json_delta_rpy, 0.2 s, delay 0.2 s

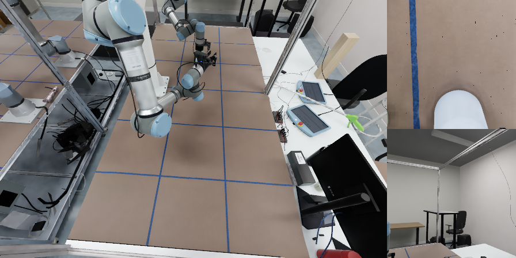R 478 -95 389, 49 87 9, 87 -49 1, 39. L 384 325 63, 0 0 -100, -2 -100 0, 88. Camera 403 -1129 998, -2 57 -82, 100 6 1

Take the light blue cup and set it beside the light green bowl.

{"right": {"grip": 0.45}, "left": {"position": {"x": 0.0, "y": 0.0, "z": 11.6}}}
